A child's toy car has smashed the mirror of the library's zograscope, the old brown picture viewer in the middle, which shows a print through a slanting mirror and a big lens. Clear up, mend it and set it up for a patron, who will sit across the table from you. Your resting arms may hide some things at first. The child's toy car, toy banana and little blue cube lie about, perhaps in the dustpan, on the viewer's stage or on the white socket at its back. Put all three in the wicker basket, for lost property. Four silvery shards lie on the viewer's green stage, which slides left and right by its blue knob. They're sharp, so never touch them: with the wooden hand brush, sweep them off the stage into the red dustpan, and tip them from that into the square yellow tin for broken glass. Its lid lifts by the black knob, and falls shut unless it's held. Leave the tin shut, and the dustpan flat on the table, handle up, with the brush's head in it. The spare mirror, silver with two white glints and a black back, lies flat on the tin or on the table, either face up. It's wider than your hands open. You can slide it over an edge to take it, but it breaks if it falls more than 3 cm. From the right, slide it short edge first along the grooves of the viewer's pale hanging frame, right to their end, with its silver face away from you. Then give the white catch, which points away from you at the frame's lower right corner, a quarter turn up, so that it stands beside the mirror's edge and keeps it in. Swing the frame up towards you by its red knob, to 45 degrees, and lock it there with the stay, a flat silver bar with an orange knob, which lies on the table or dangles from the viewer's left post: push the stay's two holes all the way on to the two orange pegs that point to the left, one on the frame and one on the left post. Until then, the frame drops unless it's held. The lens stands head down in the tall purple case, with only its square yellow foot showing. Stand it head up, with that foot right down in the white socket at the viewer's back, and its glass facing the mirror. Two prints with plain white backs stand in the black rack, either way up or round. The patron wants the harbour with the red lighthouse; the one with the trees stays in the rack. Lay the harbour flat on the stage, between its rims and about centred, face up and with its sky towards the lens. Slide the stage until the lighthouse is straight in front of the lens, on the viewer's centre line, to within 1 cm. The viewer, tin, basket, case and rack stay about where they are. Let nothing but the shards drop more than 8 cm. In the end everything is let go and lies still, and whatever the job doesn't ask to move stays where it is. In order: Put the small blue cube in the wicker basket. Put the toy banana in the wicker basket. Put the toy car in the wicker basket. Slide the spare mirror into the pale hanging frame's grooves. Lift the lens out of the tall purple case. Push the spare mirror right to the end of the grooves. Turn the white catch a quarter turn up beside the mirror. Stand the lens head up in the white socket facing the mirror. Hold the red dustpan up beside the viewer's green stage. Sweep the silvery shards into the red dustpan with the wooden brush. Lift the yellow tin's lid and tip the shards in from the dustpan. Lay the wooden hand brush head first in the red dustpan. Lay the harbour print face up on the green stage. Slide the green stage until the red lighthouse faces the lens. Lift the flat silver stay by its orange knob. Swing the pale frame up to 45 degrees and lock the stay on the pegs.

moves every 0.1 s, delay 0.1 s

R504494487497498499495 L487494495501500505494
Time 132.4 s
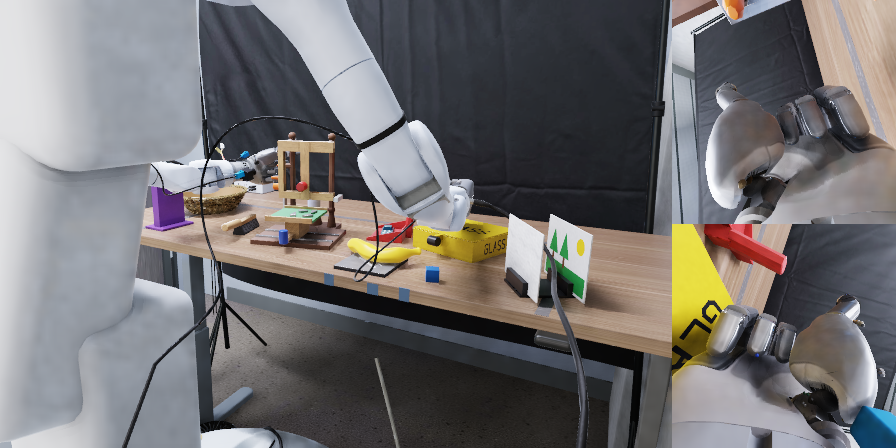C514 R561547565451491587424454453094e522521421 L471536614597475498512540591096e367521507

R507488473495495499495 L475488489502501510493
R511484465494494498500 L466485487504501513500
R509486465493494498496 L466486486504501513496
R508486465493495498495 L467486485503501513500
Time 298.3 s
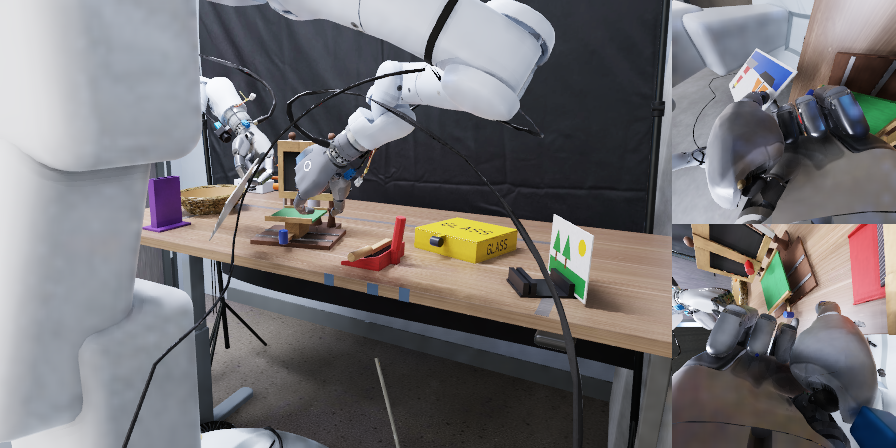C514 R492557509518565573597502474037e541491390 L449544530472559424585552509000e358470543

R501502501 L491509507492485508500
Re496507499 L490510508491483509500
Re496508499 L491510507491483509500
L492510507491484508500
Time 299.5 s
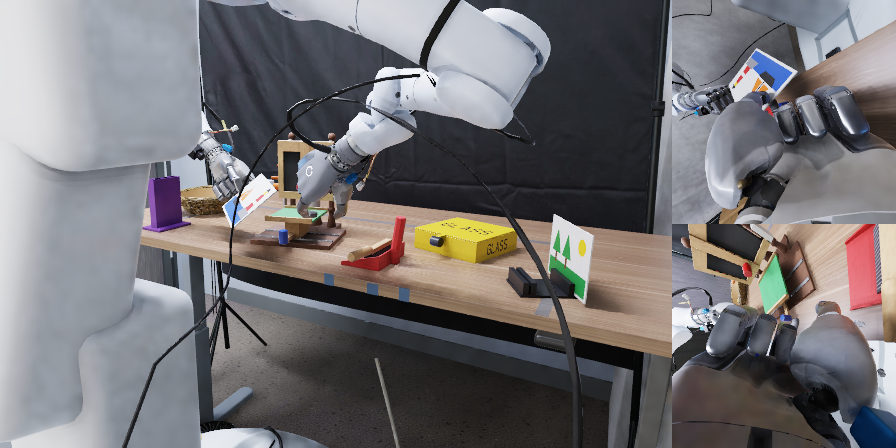C514 R493558510520564574597501474037e540493390 L445553539520523405548582530000e346469536

L499509505491483508500
L499509505490484508500
L500509505490484508500
Re497505500 L501509505490484508500
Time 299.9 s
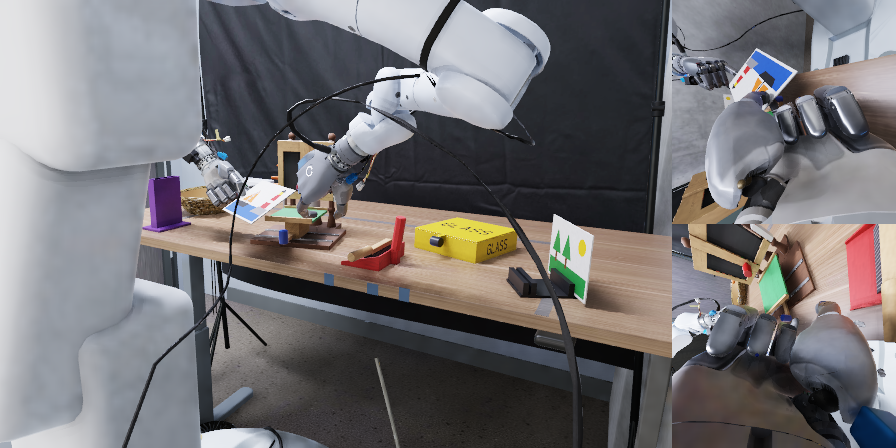C514 R493558510519564574597501474037e540493390 L446556542541514410532590528000e344469535

Re497505500 L501508504490485507500
L502509504490485507500
L503509504491484508500
L503508504491484508500
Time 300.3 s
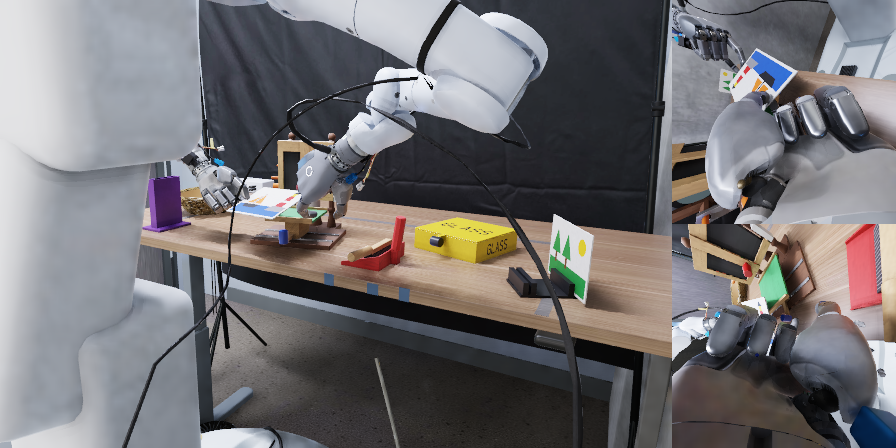C514 R493558510519564574597501474037e539494390 L448559546562506422515597520000e343468534

L503507504490484507500
L503507504491486507500
L503507503491487506500
L504506502492488505500
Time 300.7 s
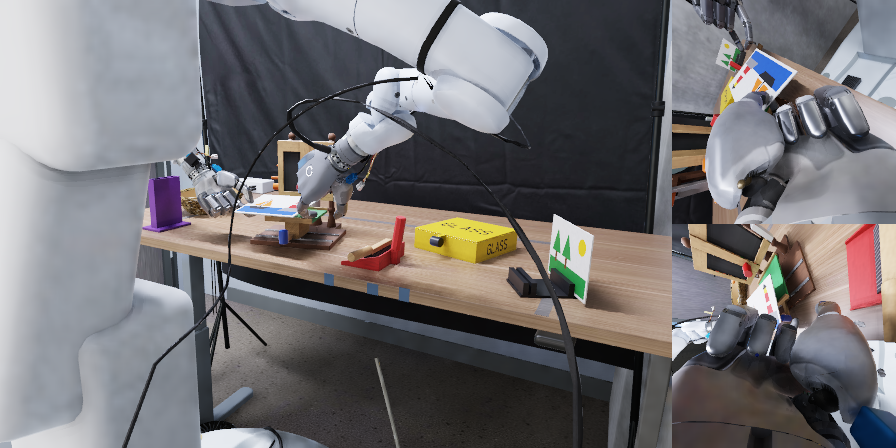C514 R493558510519564574597501474037e539494390 L449561548576503435504599510000e342468533

L504506502493489505500
L504506501493489505500
L505505501493489505500
L506505505495493504500
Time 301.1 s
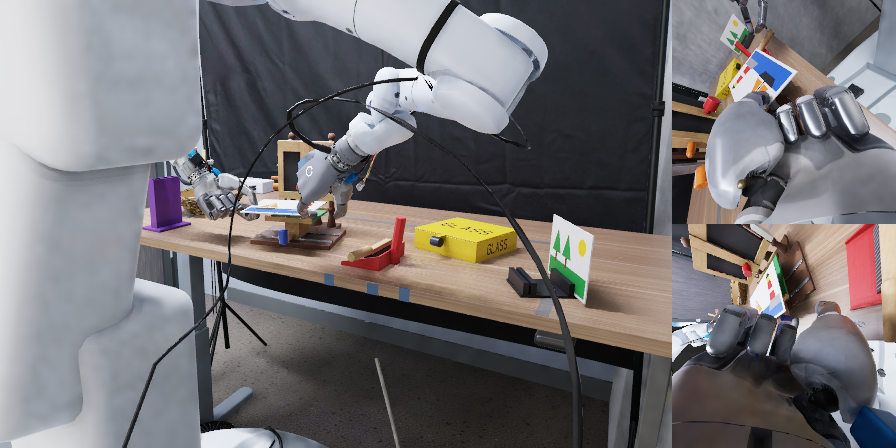C514 R493558510519564574597501474037e539494390 L451563550586503449497600500000e342469533

L507505508497496503500
L508504511498497501500
L507501511
L505501509
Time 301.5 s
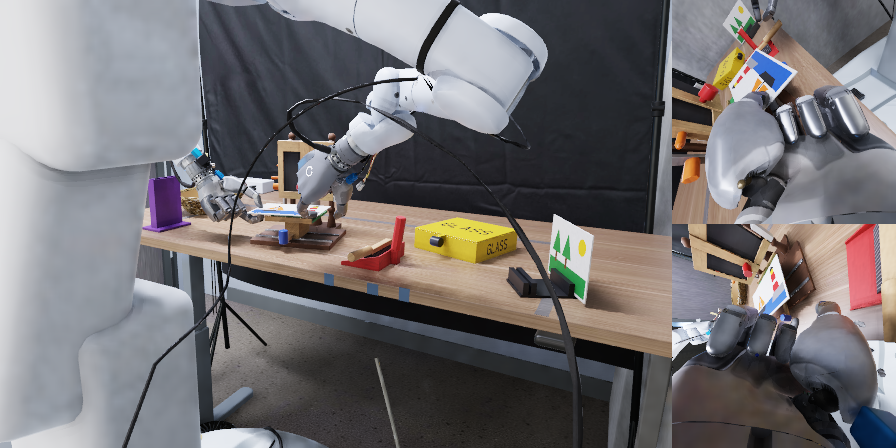C514 R493558510519564574597501474037e539494390 L454565553589503454493600495000e345470535

L505500508
L505500507
L505500507
L505500507
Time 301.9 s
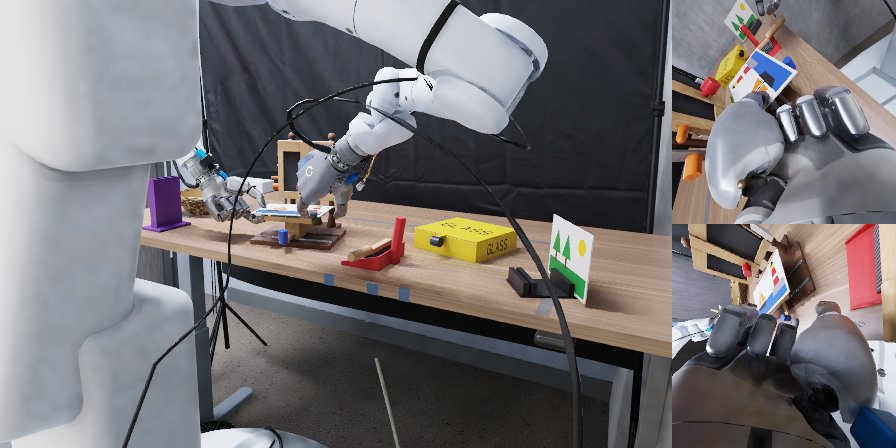C514 R493558510519564574597501474037e539494390 L455566555589503455494600494000e347471537

L503499505
L502498503
hold
hold
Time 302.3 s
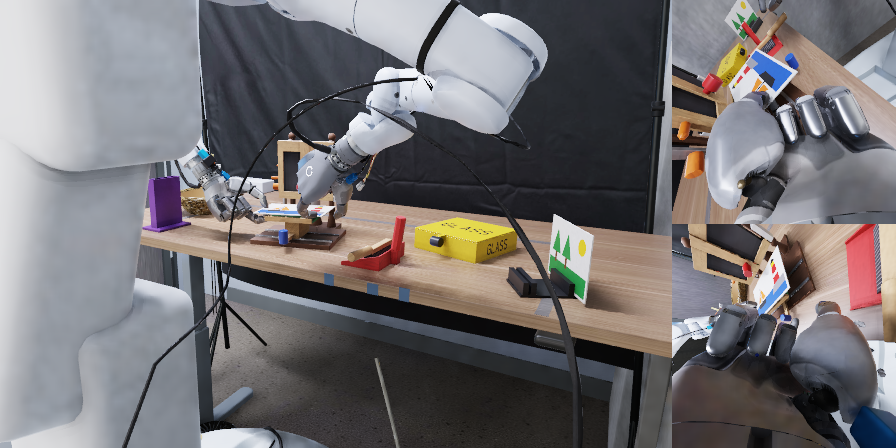C514 R493558510519564574597501474037e539494390 L456566557589503455494600494000e348471538

hold
L502500503500501501500
L503501505
L503501506
L501503504
L500507501
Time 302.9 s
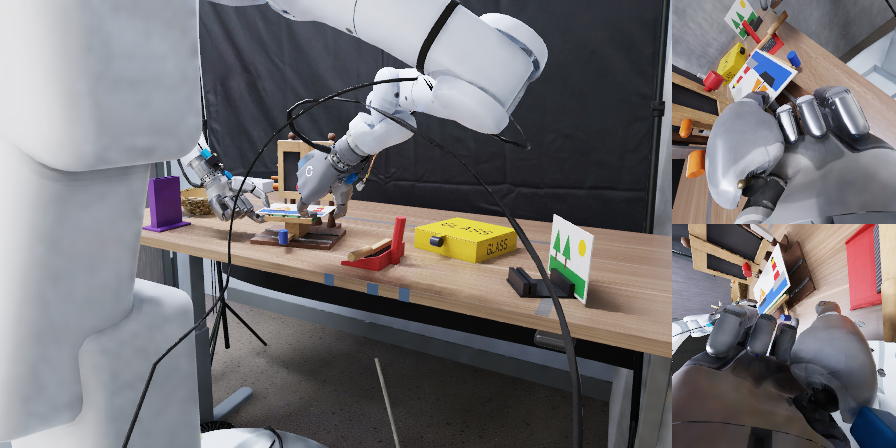C514 R493558510519564574597501474037e539494390 L457566559589504454493600494000e350471539

L500507500
L499505498
L499503498
L499502499
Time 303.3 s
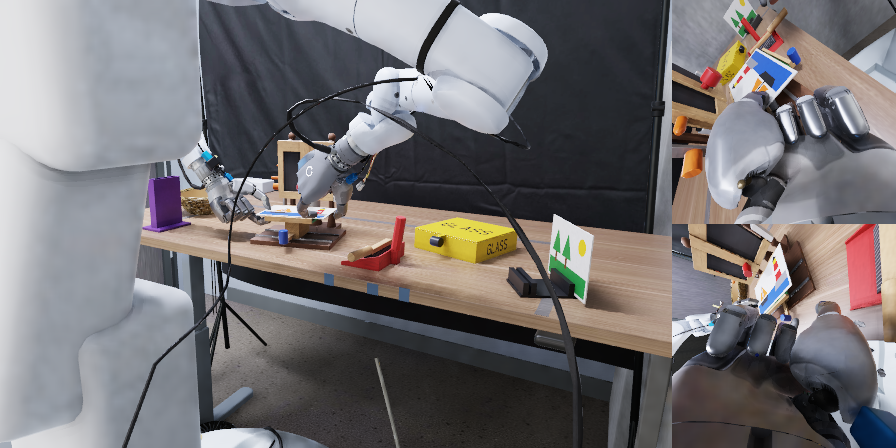C514 R493558510519564574597501474037e539494390 L457568559589504454493600495000e351472539

L499502499
L499502499
L499501499
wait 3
L500500500500500501522
L500500500500500501522
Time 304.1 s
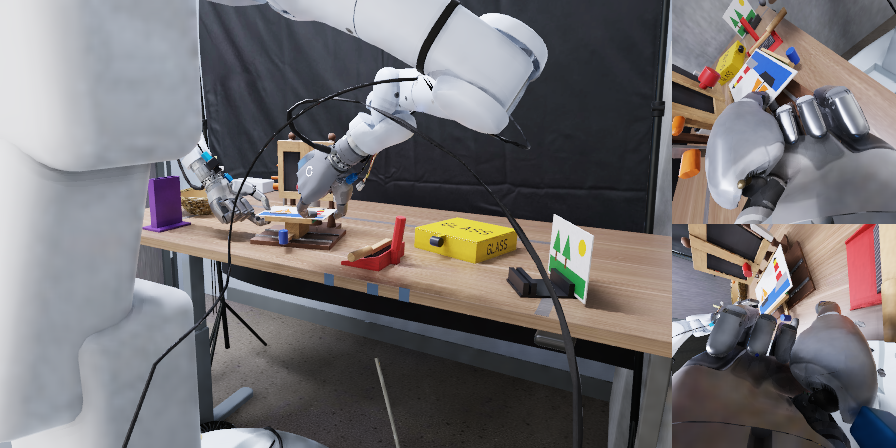C514 R493558510519564574597501474037e539494390 L457568559589504454492600495003e351472539

L500500500500500500515
hold
hold
hold
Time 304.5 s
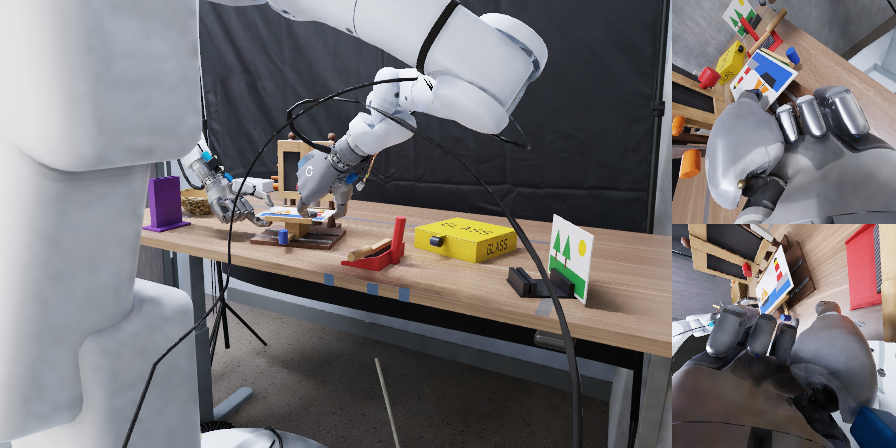C514 R493558510519564574597501474037e539495390 L457568559589504454492600495019e351472539

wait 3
R487506506 L495500502
R474511511 L490500505
R466512514 L488499507
R465510515 L488498510
R465510515 L488496512501499500500
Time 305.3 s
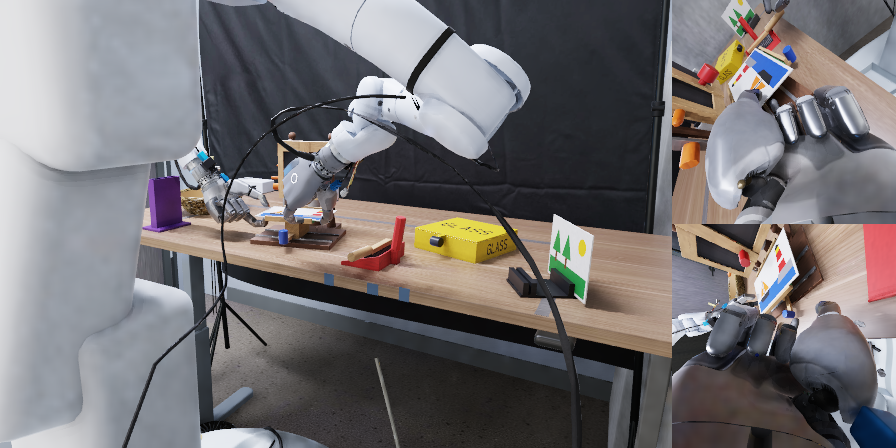C514 R485562513520564574596500474037e536503395 L454568560588504454492600494019e350472538

R465509514 L488496513501498499500
R466510516 L488491520501498499509
R468512519 L488487528502497499509
R471512519 L489485532502497499505
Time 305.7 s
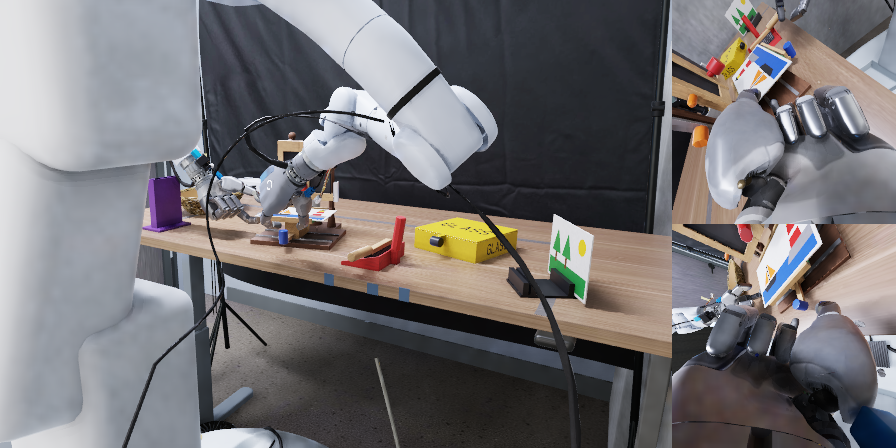C514 R472567519520564574597500474037e530513403 L449566565589504455493600495025e349470538

R483507511 L492484535502498498507
R494503504 L494484537502498498506
R501501501 L496483536
R502501501 L498487527
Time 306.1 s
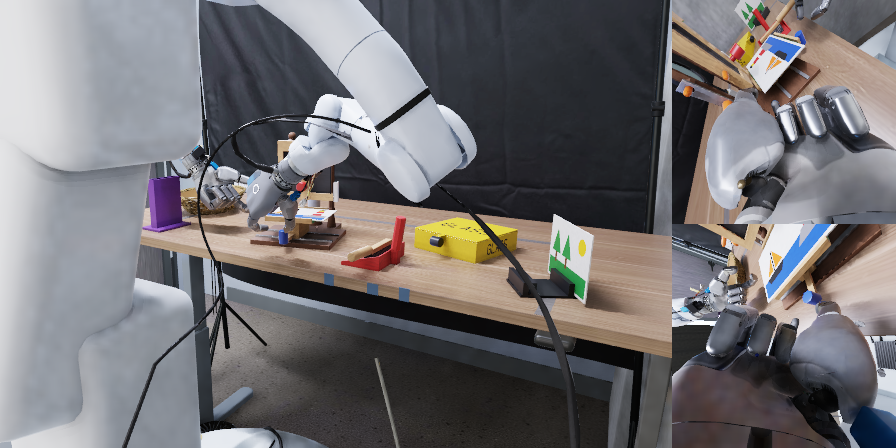C514 R466569523519564574597501474037e527517409 L445561578591503458495600497032e350469539

L502489523501499499506
L505491520501498498506
L506492518502498498500
L506494515
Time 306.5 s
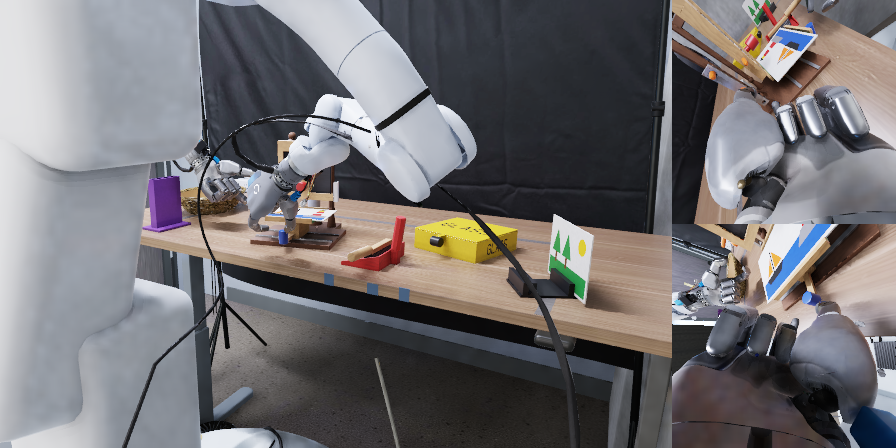C514 R466569523519564574597501474037e527517409 L445558586591503459496600498037e353468541

L505494512
L504494511501500498500
L504494509
L504495509
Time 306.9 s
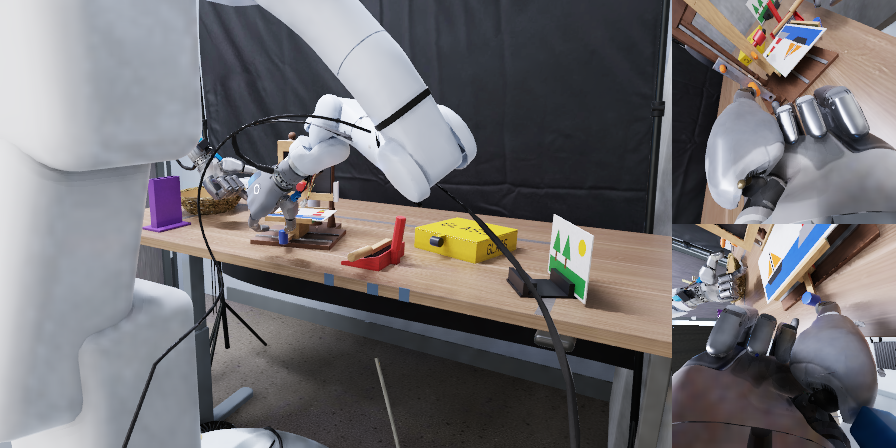C514 R466569523519564574597501474037e527517409 L446557590592502460497600499037e356469543

L504495509501499499500
L503495509
L502496506
L502497503
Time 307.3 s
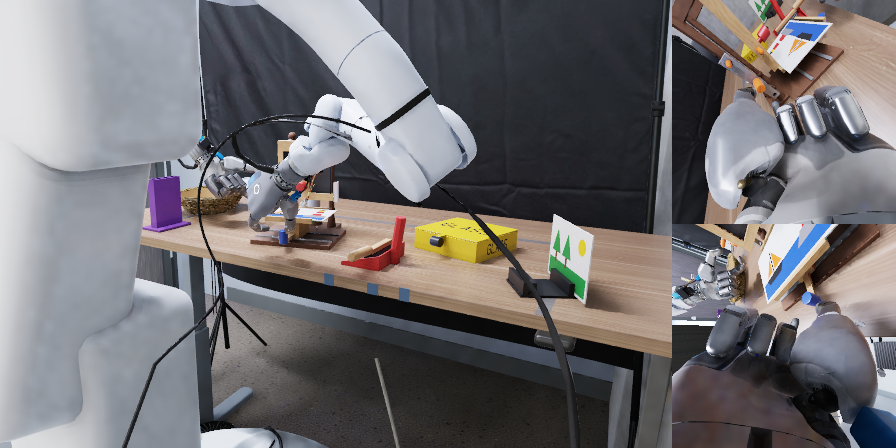C514 R466569523519564574597501474037e527517409 L447556592592502461498600499037e357469543

L502497501
L502497501
L502497501
L501497501
L501498501
hold
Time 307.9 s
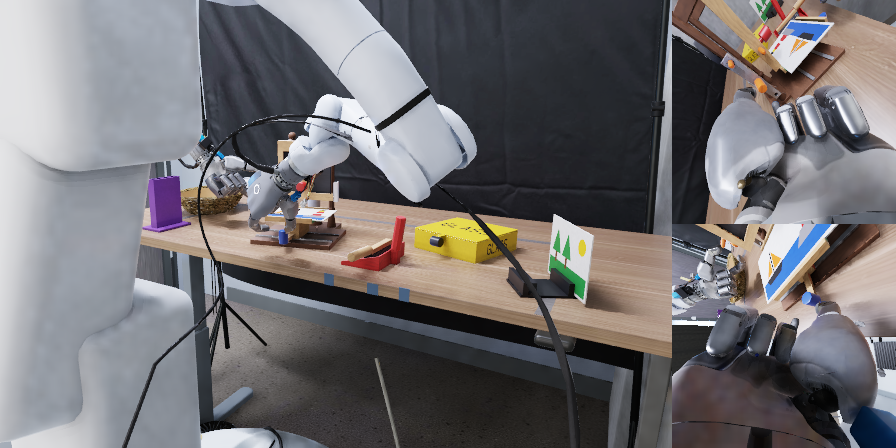C514 R466569523519564574597501474037e527517409 L447556593592502461498600499037e357469543

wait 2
R502505506 L509500498501502499500
R505509511 L516500496501503498500
R504508510 L514501496500503498500
R501505509 L510502496
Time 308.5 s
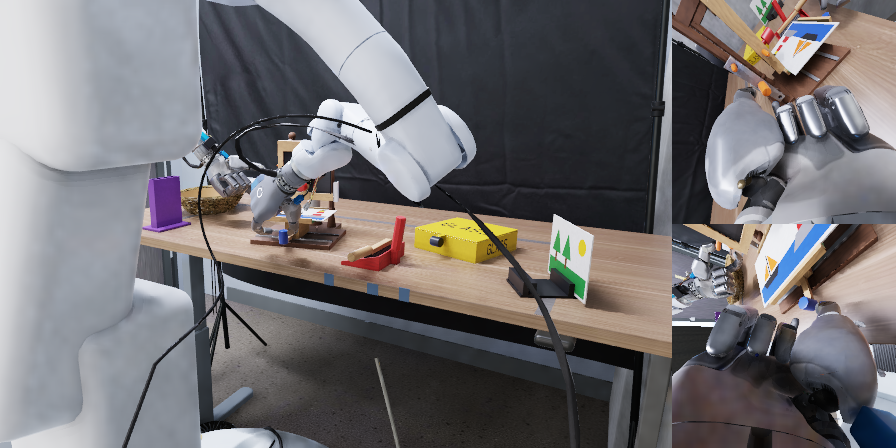C514 R468571525520564574597500474037e527517410 L451555592591500458500600500037e359469544

R500505508 L509503496
R500505508 L510502494500501499500
R500503505 L507502494
R499502505 L505502495
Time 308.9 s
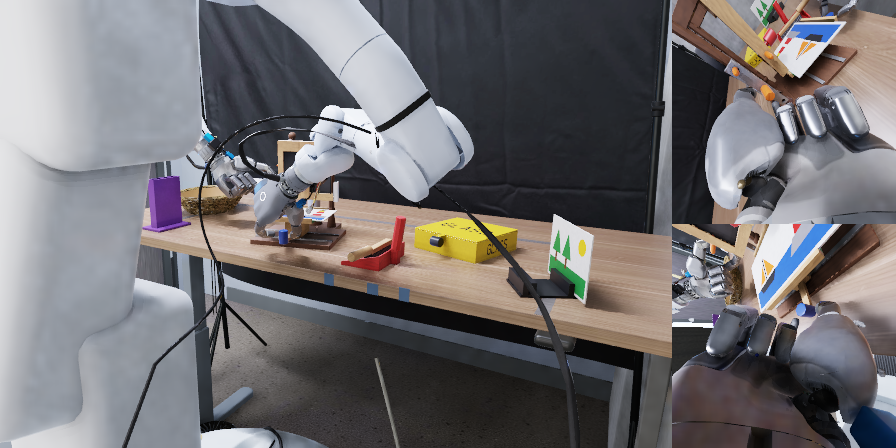C514 R469574528520564574597500474037e527518412 L455555591591499458501600501037e361470545

R499503505 L506502495
R499504506 L507501495
R499504506 L507501494
R499502504 L505502496
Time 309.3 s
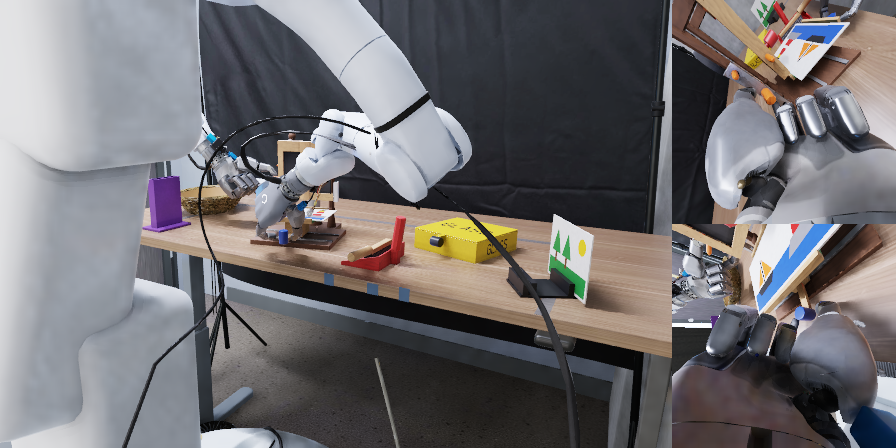C514 R469575530520564574597500474037e527518414 L457555590590499457501600501038e361471545

R499500502501500500460 L502502497500501500461
R498499501501500500460 L500502498500500501461
R498499500500500500485 L501500499499500500489
R499499500500500500485 L501499499499500500489
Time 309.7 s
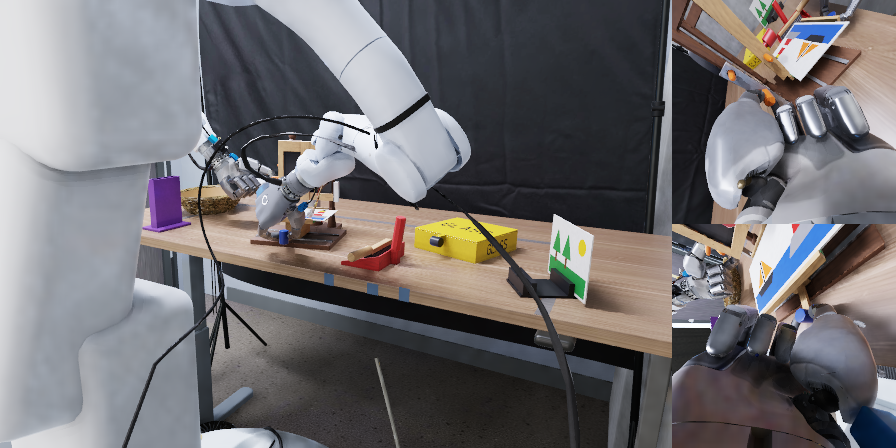C514 R469576531520564574597500474018e527518414 L458556590590500457501600501014e361471545

R498499500500500501485 L501499499500500500489
hold
hold
hold
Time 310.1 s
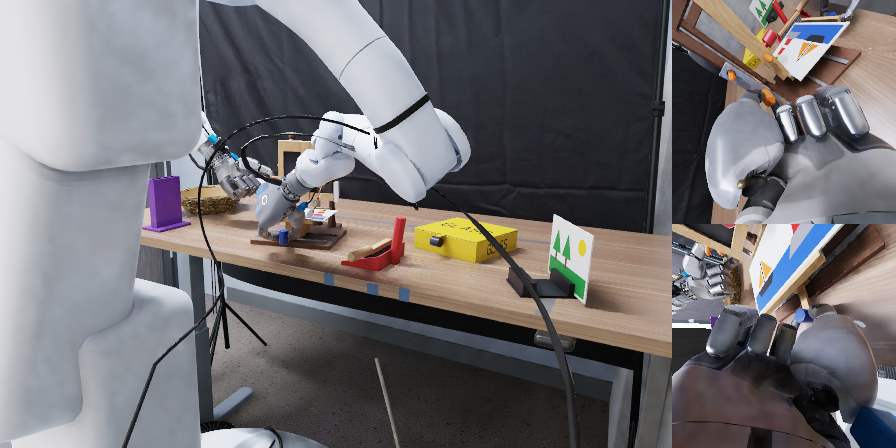C514 R469576531520564574596500474018e526518414 L458556590590500457500600501014e361471545

hold
R493499502 L498500500
R487499504 L495501501
R483500505 L491501502
R483500506 L487501504
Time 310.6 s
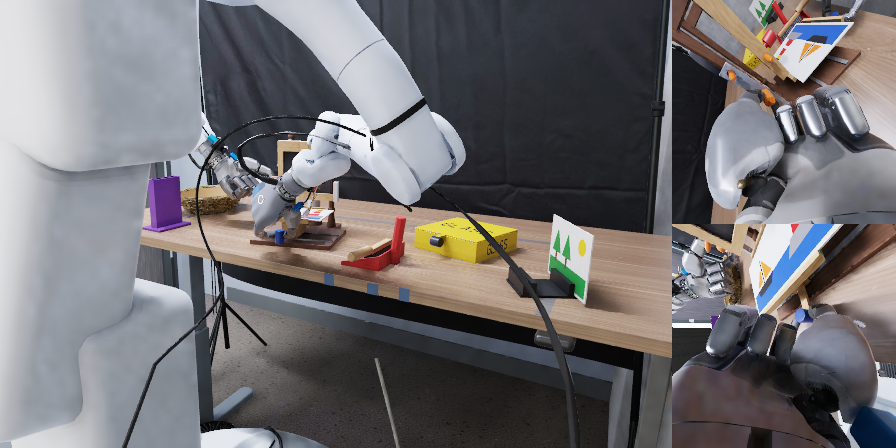C514 R466576531520564574596501474018e525520415 L457556589590500457501600501014e361471545

R485500506 L487501505
R488499505 L488501504
R492499504 L490501504
R496500503 L493501503
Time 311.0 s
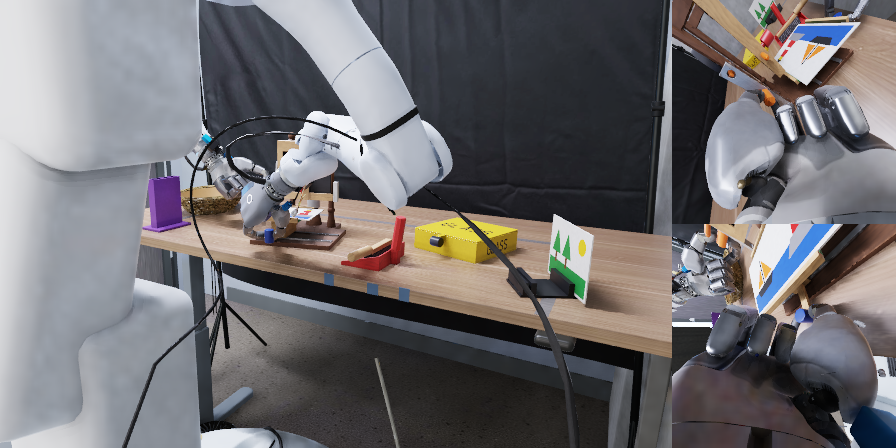C514 R460576533519564574597501474018e522522418 L453556590590499457501600500014e360470544

R496500503 L494502504
R495500503 L493503504
R494500504 L492503504
R494500504 L491503503
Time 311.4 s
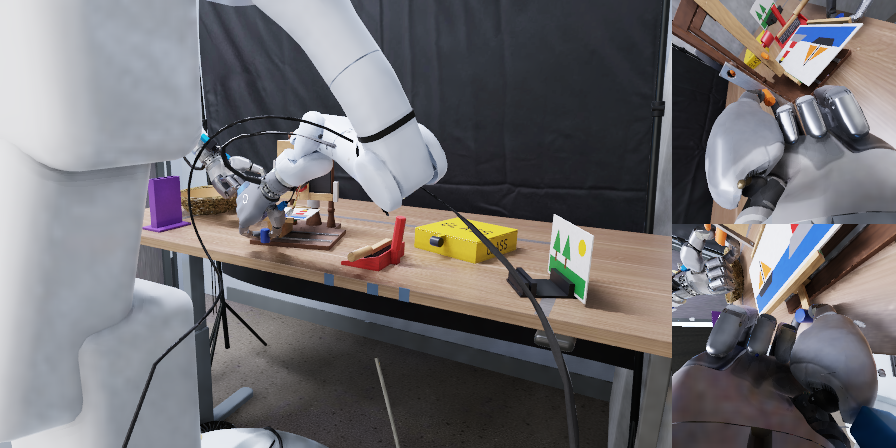C514 R458576533519564574597501474018e520523419 L452556591590499457502600500014e359470544

R496500503 L492503503
R499500502 L494504503
R501500502 L496504502
R502500502 L497504501
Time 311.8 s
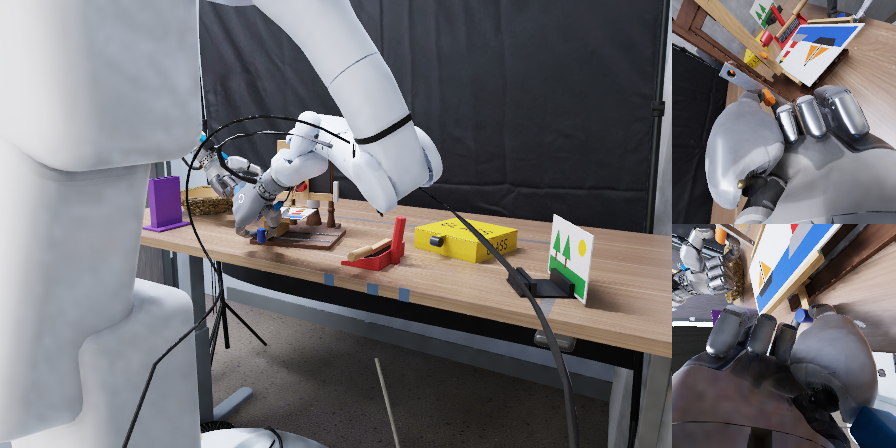C514 R456576534519564574597501474018e519523420 L450555591590499457502600500014e359470544

R502500502 L497504501
R502500501 L497504501
R502500501 L498503501
R502500501 L498502501
R502500501
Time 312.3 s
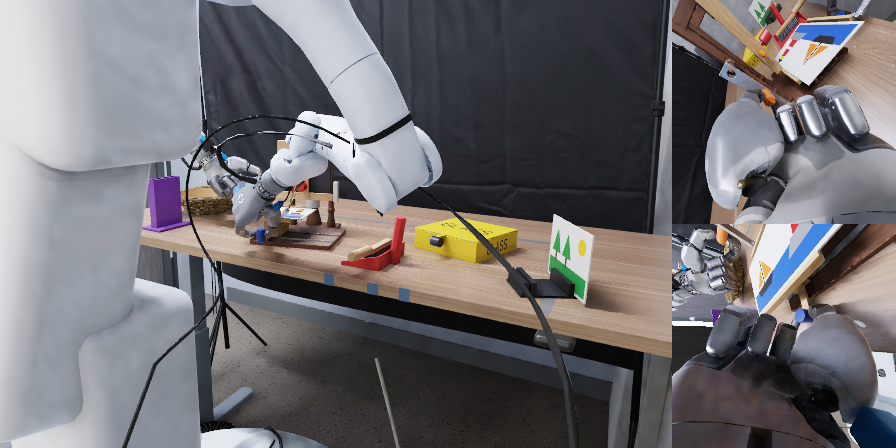C514 R456576534519564574597501474018e519523420 L450556592590499457501600501014e359470544

R502500501
R502500501
R502500501
R502500501501500499525 L499500501505501497490
R502500501501500499525 L498499501510501494490
R502500501500500499518 L497498501513501493490
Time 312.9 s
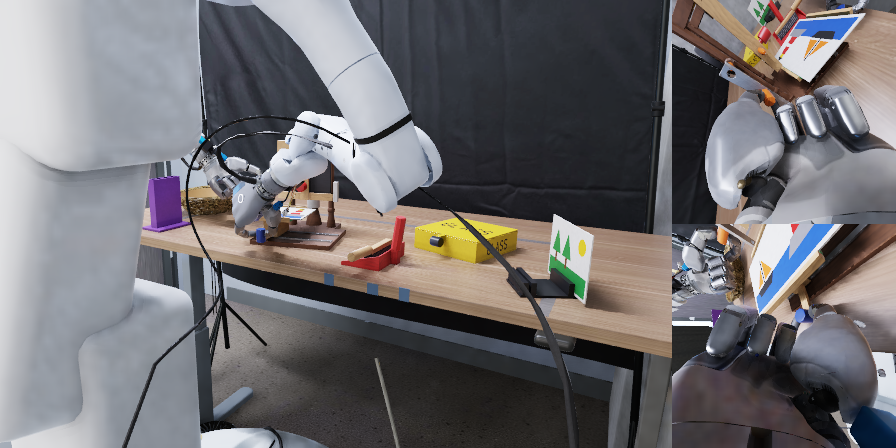C514 R456576535519564575597501474026e519523420 L449556593590499457503600506014e357470543

R499501497 L497498501514501493490
R496492488500500501500 L498496502515501492490
R493483480 L499495501516501492490
R495481481505503505500 L499494501517501492490
